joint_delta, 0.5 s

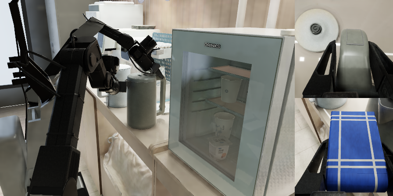R joints 59 136 -82 -28 1 1, 311 191 197, 48 78 -40, 85 -52 0, 52. L joints -15 133 -103 19 12 -15, 538 216 224, 70 5 -71, 8 -100 0, 35. Camera -4 -720 494, 43 84 -33, 89 -45 1

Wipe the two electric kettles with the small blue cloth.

R464551514442530480459 L491514509513494495465
